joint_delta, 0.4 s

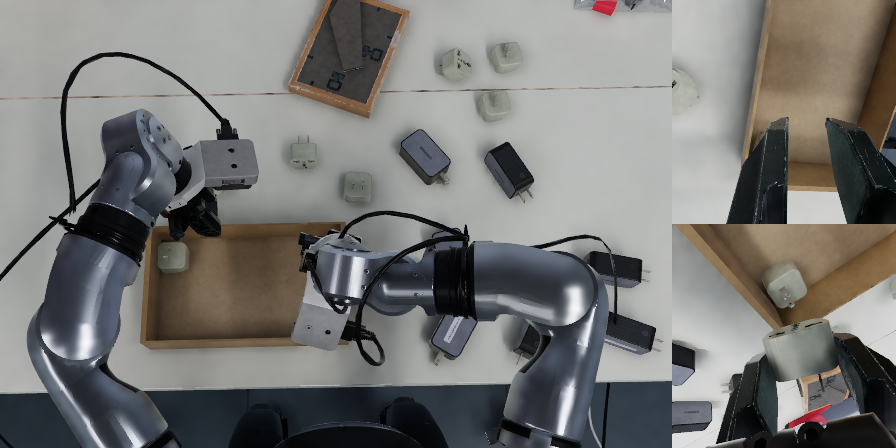R joints -105 -38 89 -15 -10 11 68, 283 12 118, 39 8 -92, 23 96 18, 36. L joints -104 53 -95 34 -38 31 -87, 320 146 131, -16 -28 -95, -96 -19 22, 20. Camera 54 11 917, 31 -1 -95, -2 -100 0

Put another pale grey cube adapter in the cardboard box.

R468553531497357456499489 L505472551581423531459499
